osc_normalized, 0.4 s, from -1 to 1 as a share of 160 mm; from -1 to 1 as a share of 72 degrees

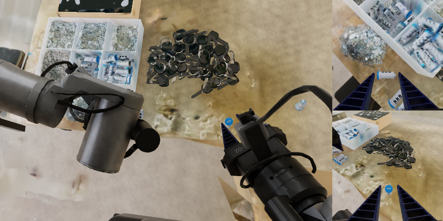R 301 -230 54, 67 51 -54, 59 -81 -3, 35. L 316 41 17, 30 35 -88, 73 -69 -3, 50. Camera 173 -202 715, 21 16 -97, 11 -98 -14

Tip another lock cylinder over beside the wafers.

[0.000, 0.000, 0.000, 0.000, 0.000, 0.000, 0.34, -0.002, 0.000, -0.007, 0.001, 0.001, -0.001, 0.55]
